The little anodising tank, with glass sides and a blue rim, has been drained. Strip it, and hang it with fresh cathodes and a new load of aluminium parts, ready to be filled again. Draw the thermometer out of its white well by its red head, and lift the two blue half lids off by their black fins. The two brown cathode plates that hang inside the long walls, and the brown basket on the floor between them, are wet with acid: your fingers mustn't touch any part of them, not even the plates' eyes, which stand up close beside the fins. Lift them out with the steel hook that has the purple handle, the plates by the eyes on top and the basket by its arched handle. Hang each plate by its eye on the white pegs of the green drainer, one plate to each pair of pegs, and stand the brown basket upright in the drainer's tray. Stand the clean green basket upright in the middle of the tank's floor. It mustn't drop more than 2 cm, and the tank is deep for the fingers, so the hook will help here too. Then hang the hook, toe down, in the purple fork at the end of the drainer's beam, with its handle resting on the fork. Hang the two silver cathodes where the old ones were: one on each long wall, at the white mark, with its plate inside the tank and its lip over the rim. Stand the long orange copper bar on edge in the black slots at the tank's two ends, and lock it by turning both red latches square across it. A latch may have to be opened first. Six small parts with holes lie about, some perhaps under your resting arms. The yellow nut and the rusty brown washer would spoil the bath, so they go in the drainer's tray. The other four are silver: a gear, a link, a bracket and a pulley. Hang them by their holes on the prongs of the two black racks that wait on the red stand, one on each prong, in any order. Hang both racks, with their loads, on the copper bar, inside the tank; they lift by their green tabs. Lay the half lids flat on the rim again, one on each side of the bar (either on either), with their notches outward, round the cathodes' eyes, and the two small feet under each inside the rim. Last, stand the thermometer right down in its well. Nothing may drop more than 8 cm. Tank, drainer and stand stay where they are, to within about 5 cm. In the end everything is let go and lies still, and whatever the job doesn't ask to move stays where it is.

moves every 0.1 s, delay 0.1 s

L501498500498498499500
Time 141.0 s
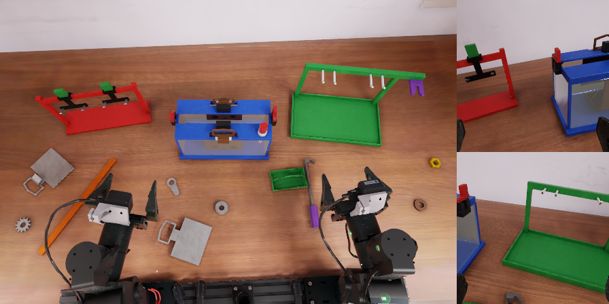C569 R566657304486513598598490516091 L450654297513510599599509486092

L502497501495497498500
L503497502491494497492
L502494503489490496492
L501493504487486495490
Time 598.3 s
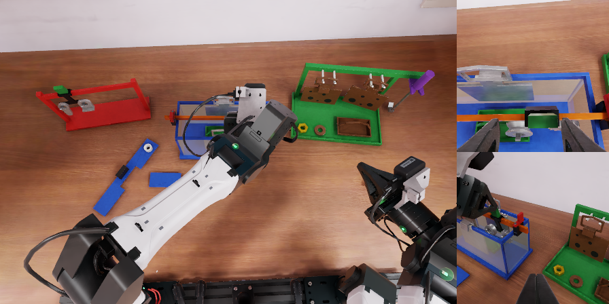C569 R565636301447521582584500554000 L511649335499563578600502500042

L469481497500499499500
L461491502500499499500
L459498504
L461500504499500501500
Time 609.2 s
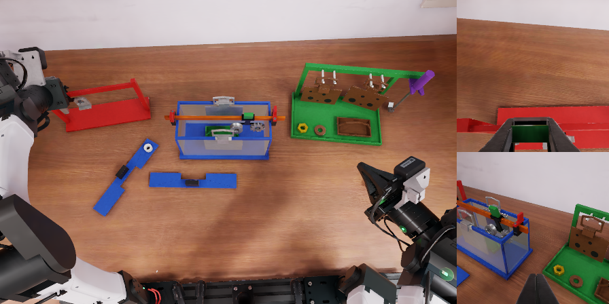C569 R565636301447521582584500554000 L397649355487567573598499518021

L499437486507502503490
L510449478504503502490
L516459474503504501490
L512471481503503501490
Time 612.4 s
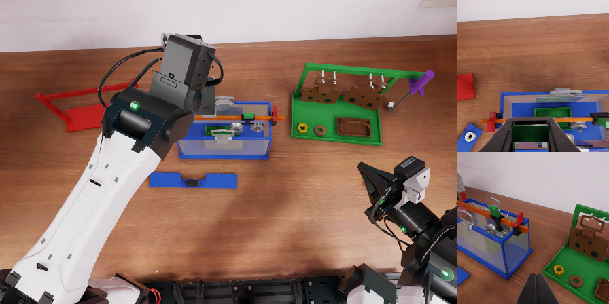C569 R565636301447521582584500554000 L484627338500573569600499500022

L497505500
L496503500
L496502500
L496501500
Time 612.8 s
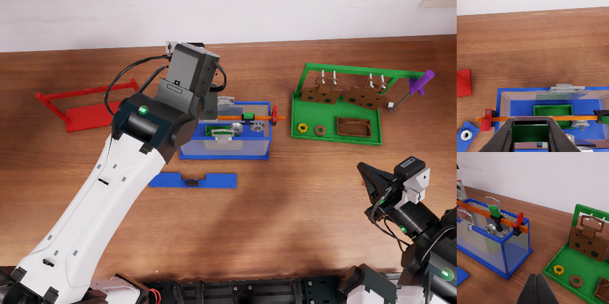C569 R565636301447521582584500554000 L484631337500573568600500500022

L497498501
L498496503
L498495503
L498495503
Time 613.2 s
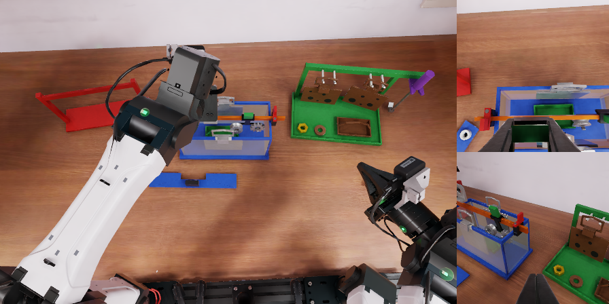C569 R565636301447521582584500554000 L484632337500573568600500500022

L498495503
L498495503
L498495503
L498495503
L498495503
L498495503
L498495502
L499495502
L499496502
L500496502
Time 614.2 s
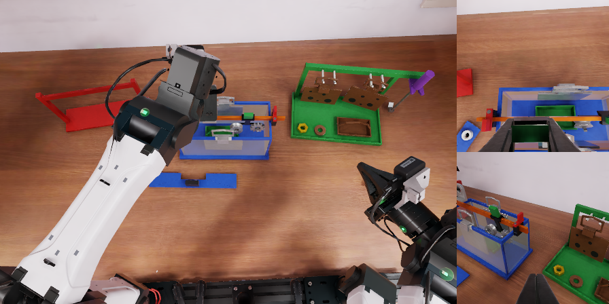C569 R565636301447521582584499554000 L484632338499573569600500501022

L500496502
L500496502
L500496502
L500496502
L500496502
L500496502
L500496502
L500496502
L498505500
L497516498502500501490
L496532496
L495545493498500503490
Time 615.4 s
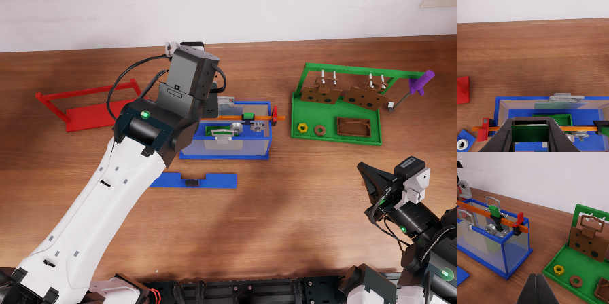C569 R565636301447521582584499554000 L484633339500569573600498502022

L494544495498500503490
L493540494498500503490
L494537495496500503490
L496535495495501503490
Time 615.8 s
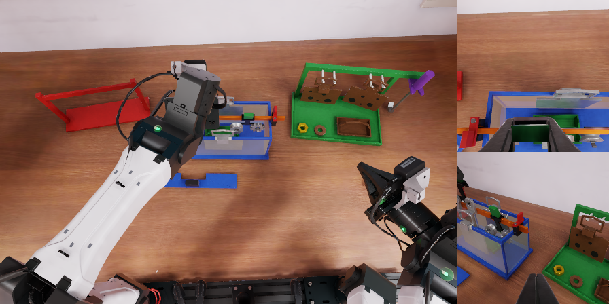C569 R565636301447521582584499554000 L484644340499568573600499502022

L498533496494502503490
L498534494493502503490
L498539493492502503490
L498543493491502503490
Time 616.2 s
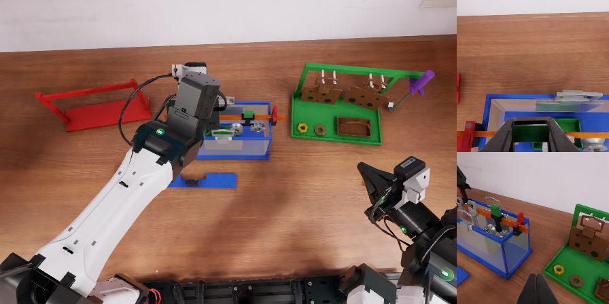C569 R565636301447521582584499554000 L484645341500565576600498502022

L498546491490503503490
L499537491491502503490
L499526491492501502490
L498526490492501502490
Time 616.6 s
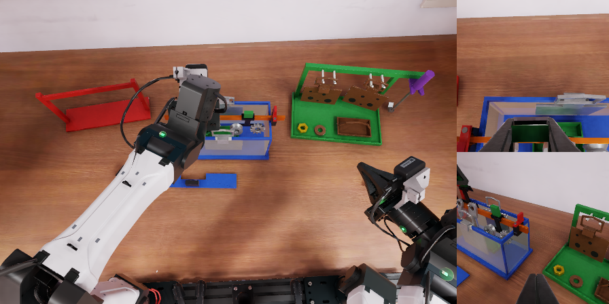C569 R565636301447521582584499554000 L484646342499565576600498502022

L499526490492502501490
L499526490492501501490
L499526490492502502490
L499526490492502502490
L499526490492501501490
L499526490492501501490
L499526490492501502490
L499526490492502502490
L498526491492501501490
L498526491492501501490
L499526490492502502490
L499526490492502502490
L500500500500500500490
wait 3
L499508497497500500490
L499520492493501501490
L499526490491502501490
L500525490491502501490
L500525490492502501490
L499525490492501501490
L499525490492501502490
L500525490492502501490
L500525490492502501490
L500525490492502501490
L499525490492502501490
L499525490492501501490
L499525490492501501490
L500525490492502501490
L500525490492502501490
L500525490492502501490
L500525490492502501490
L500500500500500500490
L500500500
hold
hold
L500508497497501500490
L499519493493501501490
L499525490492502501490
L499524491492501502490
L499524491492501501490
L499523492493501501490
L499523492493501501490
L499523491493501501490
L499524491492501502490
L499524491492501502490
L499523492493501501490
L499523492493501501490
L499523491493501501490
L499524491492501502490
L499524491492501502490
L499523492493501501490
L499523492493501501490
L500500500500500500490
L500500500
hold
hold
L500497499
L500487500
L500482501500500500490
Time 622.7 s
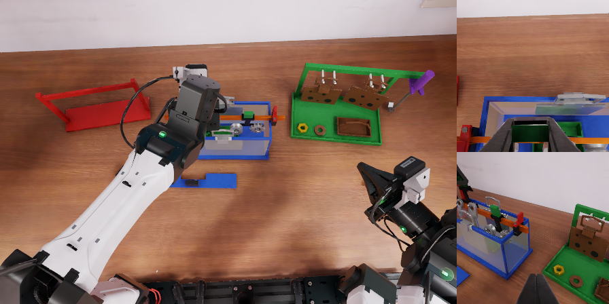C569 R565636301447521582584499554000 L484646341499566575600499502022

L501483502
L501487502
L501489503
L501490503503500499490
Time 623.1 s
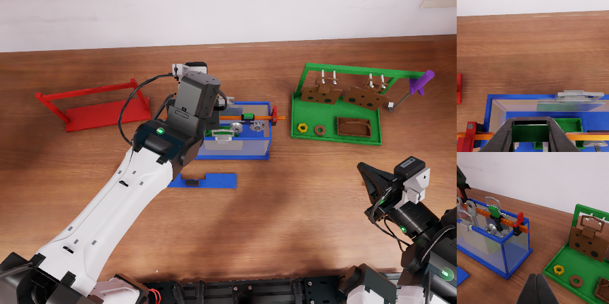C569 R565636301447521582584499554000 L484645341499567574600499502022

L501489504503500499490
L501490503503500499490
L501490503503500499490
L501490503
L501490503
L501490503503500499490
L501490503
L501490503
L501490503
L501490503
L499489503501500499490
L497489503500499499490
L499491498498500499490
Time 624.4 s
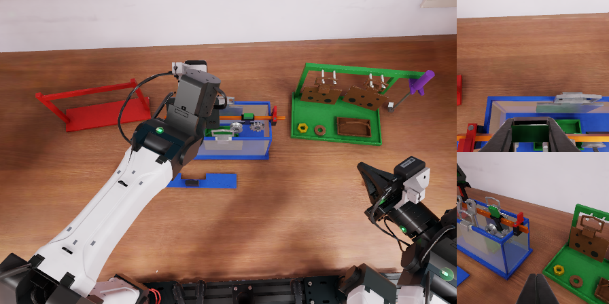C569 R565636301447521582584499554000 L484642341499566575600499502022

L501495494
L499498491
L497499489500500500490
L495499487
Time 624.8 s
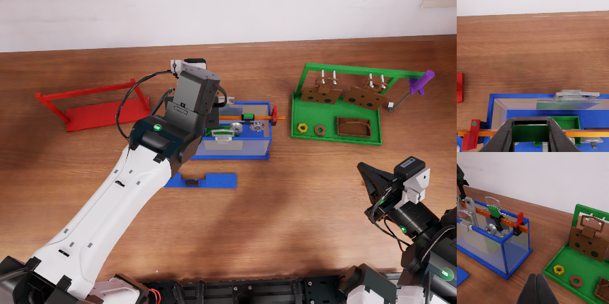C569 R565636301447521582584499554000 L484641340499567574600499502022

L493503486499499501490
L494509487498499502490
L497514491496499502490
L499517494495500502490
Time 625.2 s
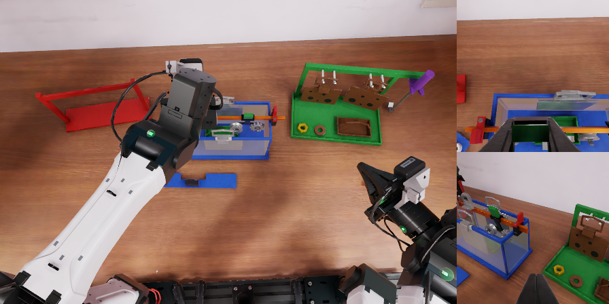C569 R565636301447521582584499554000 L483639338500566575600498502022

L501517497495500502490
L502517497495500502490
L502517497496500502490
L502516498496501502490
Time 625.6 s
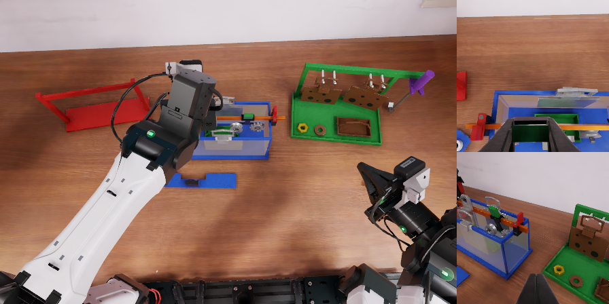C569 R565636301447521582584499554000 L483640338500567574600498503022

L502516498496501502490
L502515498496501502490
L502516498496501502490
L502515498496501502490
L502516498496501502490
L502515498496501502490
L502515498496501502490
L502515498496501502490
L502515498496501502490
L502515498496501502490
L501514498497501502490
L501511497497500501490
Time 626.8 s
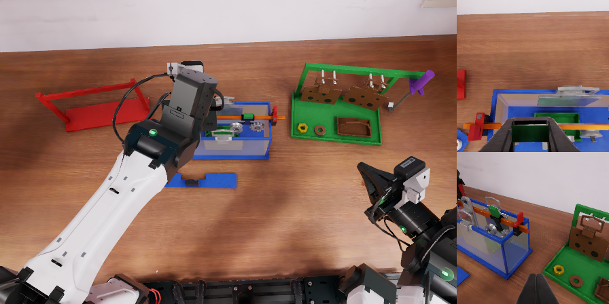C569 R565636301447521582584499554000 L483641338499568573600498502022

L500508497
L500507498
L500506498
L500505498
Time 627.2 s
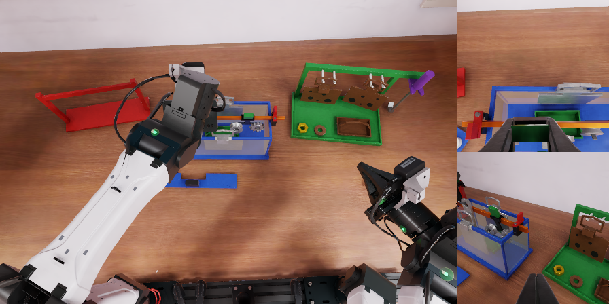C569 R565636301447521582584499554000 L483642338499569573600499502022

L500505498
L500505498
L500505498
L500505498
L499505499
L499504499
L499502499
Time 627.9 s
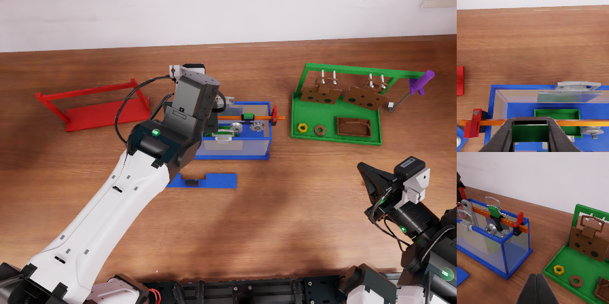C569 R565636301447521582584499554000 L483643338499569572600499502022

hold
hold
L500506499500501501490
L502511499499502502490
L502513500499502502490
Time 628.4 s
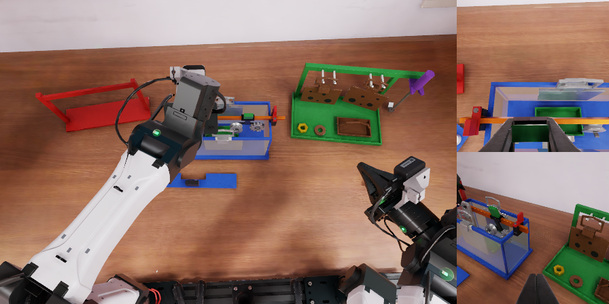C569 R565636301447521582584499554000 L483646337498571571600500502022

L503511502
L500512503
L498512503
L497512505
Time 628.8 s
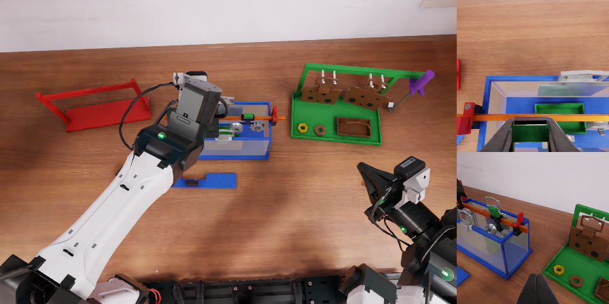C569 R565636301447521582584499554000 L484650337499571570600500502022

L497512506
L498509505
L497508505
L497506506
